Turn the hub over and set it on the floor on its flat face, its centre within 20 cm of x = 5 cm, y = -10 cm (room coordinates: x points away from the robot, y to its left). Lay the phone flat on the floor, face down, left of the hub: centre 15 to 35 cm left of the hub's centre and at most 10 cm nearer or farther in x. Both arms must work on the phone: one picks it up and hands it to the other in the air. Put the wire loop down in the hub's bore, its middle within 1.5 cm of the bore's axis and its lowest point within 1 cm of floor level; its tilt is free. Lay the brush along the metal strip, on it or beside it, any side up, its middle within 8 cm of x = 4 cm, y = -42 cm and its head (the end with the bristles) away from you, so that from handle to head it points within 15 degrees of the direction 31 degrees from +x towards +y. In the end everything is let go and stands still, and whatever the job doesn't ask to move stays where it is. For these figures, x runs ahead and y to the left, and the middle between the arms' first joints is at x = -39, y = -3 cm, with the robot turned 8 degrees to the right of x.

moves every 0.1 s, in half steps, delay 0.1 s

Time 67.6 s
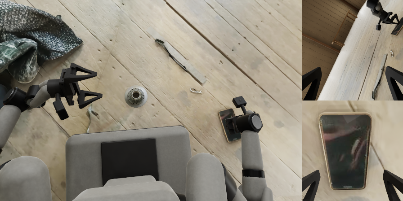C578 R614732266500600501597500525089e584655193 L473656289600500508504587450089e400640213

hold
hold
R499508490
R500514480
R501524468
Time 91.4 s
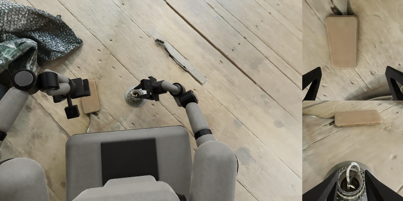C578 R499729300412547489487500599037e565666227 L441711294500600499402500478089e401637223

R502502496
R502502496
R510492499
R518482499
R538464501
R552456500
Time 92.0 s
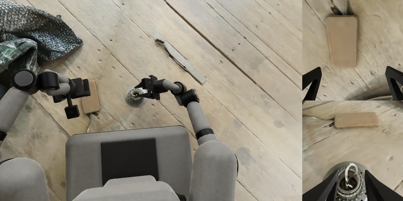C578 R501725301412547489487499599037e567665227 L441711294500600499402500478089e401637223

R567464518493514489505
R572482526489526483505
R573498540490536479500
R570508548488540477500
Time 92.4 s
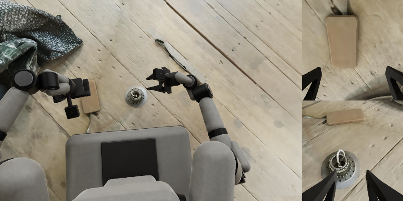C578 R514717309416554499499501600041e574662225 L441711294500600499402500478089e401637223

R564510551488540477500
R566508554488540475500
R569504560490540475500
R570494570494540473500
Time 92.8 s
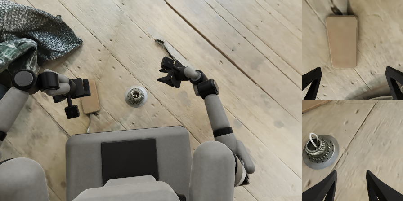C578 R527719319428567516529509595041e576660225 L441711294500600499402500478089e401637223

R570488578494540473500
R564488576494540475500
R564494574494540475500
R561502567492540477500
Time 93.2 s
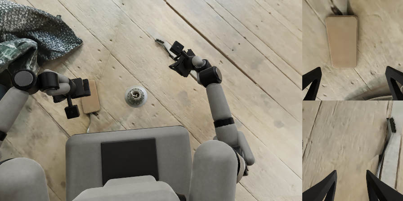C578 R543718334449581530556505583041e575658232 L441711294500600499402500478089e401637223

R540524547495528484500
R525542534499518490500
R507546513496508496500
R498534502
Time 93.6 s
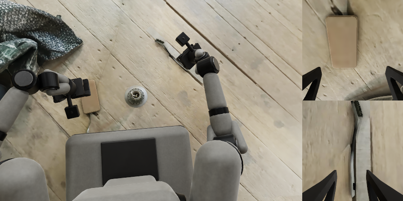C578 R551724343464586535571501570041e570657240 L441711294500600499402500478089e401637223

R496508506
R500498506
hold
hold
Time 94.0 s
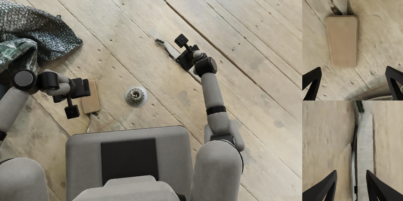C578 R551727343464587535571501570041e569658242 L441711294500600499402500478089e401637223

hold
R502512500502496498493
R502526500500492500493
R504546498498490500500
R504554500500488500500
R498544500500492502500
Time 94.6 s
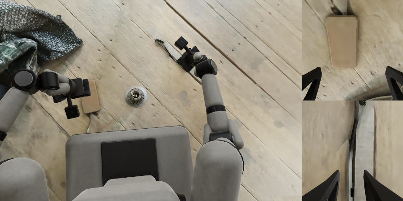C578 R552733343463587534567500574034e567657244 L441711294500600499402500478089e401637223

R496534500
R496520504
R498514506
R502506504
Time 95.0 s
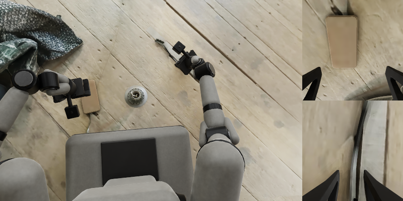C578 R551741342461587532565501576034e564657247 L441711294500600499402500478089e401637223

R502500504
R502496504500500498466
R502496504500500498466
R502496502500500500481
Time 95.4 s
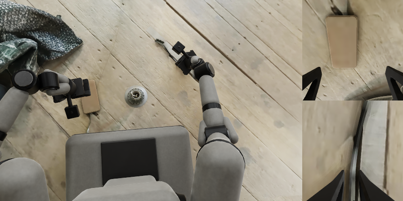C578 R551741343461587532565501576014e564656247 L441711294500600499402500478089e401637223

R502500500500502500494
R502500500500502500494
R502502498500500500494
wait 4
R500490498
R500478498
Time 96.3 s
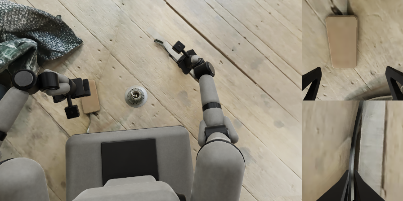C578 R551740344462587532565500576007e564656247 L441711294500600499402500478089e401637223

R507454485
R515450459
R537478421494502501494
R557504396494504501494
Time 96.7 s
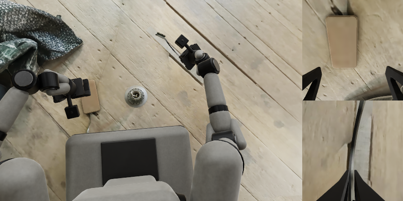C578 R553727344462585536564497576007e571657241 L441711294500600499402500478089e401637223

R566526381490506499494
R564534379490504499494
R539546411494502501494
R523564436494500501494
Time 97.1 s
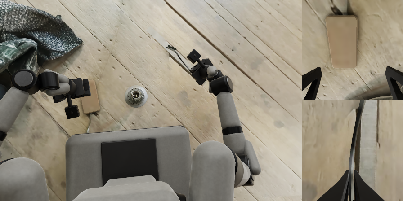C578 R565728326464586536567498574007e579658225 L441711294500600499402500478089e401637223

R507564462
R500554478
R493540487
R495528494
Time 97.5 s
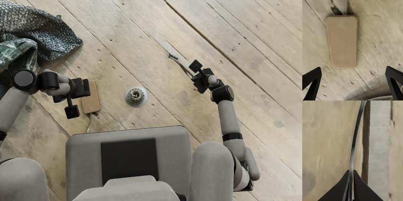C578 R568738320463587533567500574005e579660221 L441711294500600499402500478089e401637223

R498510500
hold
hold
hold
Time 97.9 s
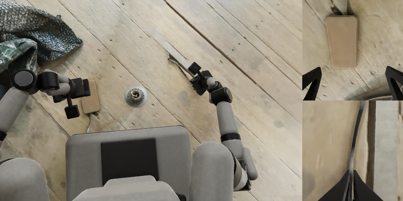C578 R567740319463587533567501574005e578660221 L441711294500600499402500478089e401637223

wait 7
R500500500500500500522
R500500500500500500522
R500500500500500500517
hold
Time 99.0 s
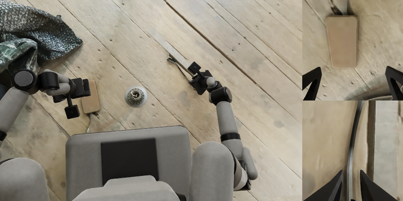C578 R567740319463587533567500574025e578660221 L441711294500600499402500478089e401637223

hold
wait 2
R500488500
R500476500
R500448496
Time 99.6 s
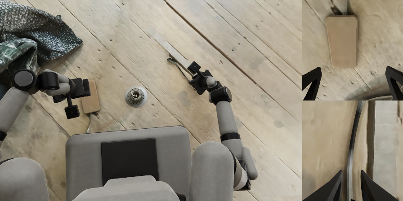C578 R567739320463586534567500574025e579660221 L441711294500600499402500478089e401637223

R505432486
R508422471
R506428454
R504446448494500501500
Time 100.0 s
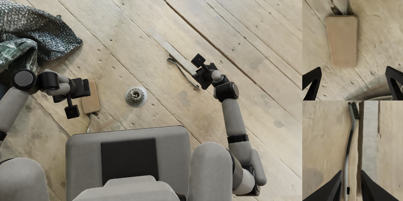C578 R567721321463586536567497574025e583657218 L441711294500600499402500478089e401637223

R504458452494500501500
R499480458492500503500
R499492468494498501500
R498506476494500503500
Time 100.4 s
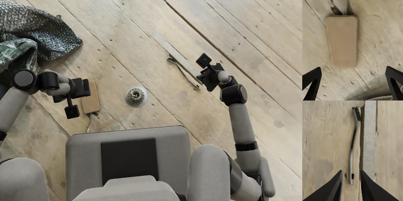C578 R568711317464586536567497574025e587655212 L441711294500600499403500478089e401637223

R498510480494500503500
R499512482
R499512484
R499514484
